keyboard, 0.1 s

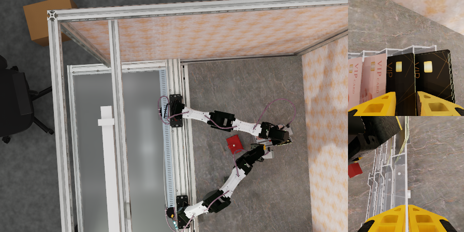R 558 1901 -191, 70 65 28, 20 19 -96, 2. L 661 1902 -135, 65 73 -23, 20 -44 -87, 21. Camera 2000, 2 100 0, 100 -2 0

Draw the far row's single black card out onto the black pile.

R> x2
